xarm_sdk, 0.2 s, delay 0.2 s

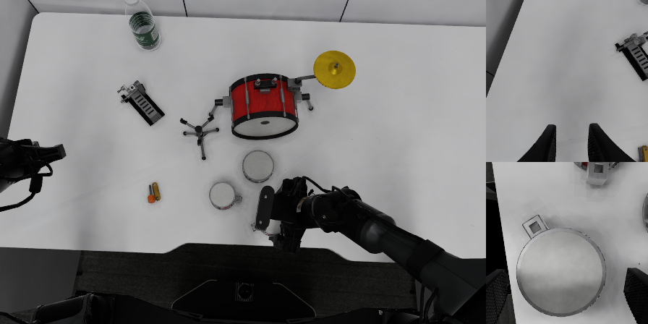R 209 -52 57, 4 34 -94, 99 -10 0, 85. L 264 386 256, 51 16 -85, 29 -96 -1, 22. Camera 100 16 864, 27 2 -96, 6 -100 0
right.set_servo_cartesian([208.5, -52.4, 56.6, 179.8, -20.0, 84.1])
right.set_gripper_position(731)
left.set_servo_cartesian([263.8, 386.2, 256.4, -179.4, -32.1, 16.6])
left.set_gripper_position(186)

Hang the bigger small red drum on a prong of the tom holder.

right.set_servo_cartesian([206.1, -46.6, 37.6, 180.0, -19.6, 84.8])
right.set_gripper_position(738)
left.set_servo_cartesian([263.8, 386.2, 256.4, -179.4, -32.1, 16.7])
left.set_gripper_position(191)
